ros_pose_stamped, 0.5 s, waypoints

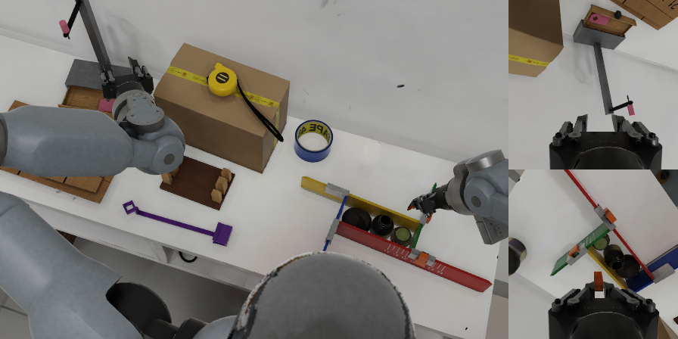R 499 -125 151, 23 28 -93, -72 69 3, 14. L 504 511 324, 68 60 -42, -60 79 15, 39. Camera -80 18 1300, 42 15 -90, 34 -94 0
right_pose: {position: {x: 0.4986, y: -0.1251, z: 0.1508}, orientation: {x: -0.382, y: 0.905, z: 0.088, w: 0.164}}
right_gripper: {position: 0.0142}
left_pose: {position: {x: 0.5039, y: 0.5109, z: 0.3236}, orientation: {x: -0.230, y: 0.812, z: 0.229, w: 0.485}}
left_gripper: {position: 0.0394}

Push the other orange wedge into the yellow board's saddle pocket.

right_pose: {position: {x: 0.5072, y: -0.1496, z: 0.1507}, orientation: {x: -0.465, y: 0.863, z: 0.075, w: 0.182}}
right_gripper: {position: 0.0000}
left_pose: {position: {x: 0.5157, y: 0.5784, z: 0.3228}, orientation: {x: -0.286, y: 0.772, z: 0.233, w: 0.518}}
left_gripper: {position: 0.0397}
